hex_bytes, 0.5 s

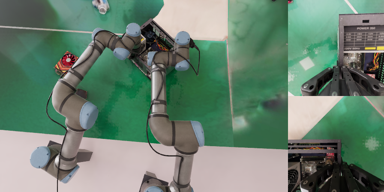R 226 1248 592, 10 99 8, 68 -1 -74, 6. L -54 1244 606, -1 100 0, 74 1 68, 6. Camera 1396, 0 96 26, 100 0 0

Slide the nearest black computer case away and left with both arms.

7F57F779181B8047FE2BF8027FC79B7F58027FF31B
